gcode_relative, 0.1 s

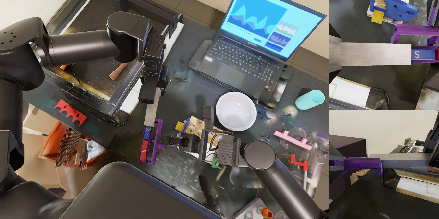R 243 65 195, -28 86 -43, 20 -39 -90, 8. L 384 181 191, -20 -8 -98, -34 94 -1, 35. Camera 166 16 899, 24 13 -96, 49 -87 0

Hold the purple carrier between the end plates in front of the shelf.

T1 G91 G1 X0.0 Y0.0 Z0.0 A0.0 B0.0 C0.0 S0.0
T2 G91 G1 X-1.9 Y-0.6 Z-0.1 A0.0 B0.0 C0.0 S0.0
